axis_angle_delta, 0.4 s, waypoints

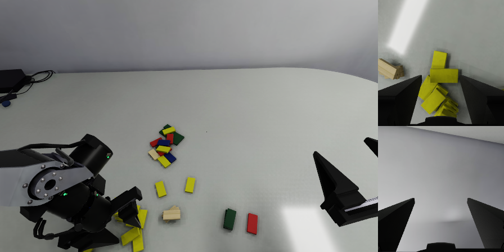R 236 -238 230, 98 21 -3, -21 97 -12, 88. L 172 153 34, -6 -36 -93, -46 84 -29, 54. Camera 56 5 474, 70 3 -71, 1 -100 -3

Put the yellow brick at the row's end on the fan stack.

left position: -0.1 0.0 -1.3; rotation: -0.28 0.65 0.71 0.6; gripper: 5.5
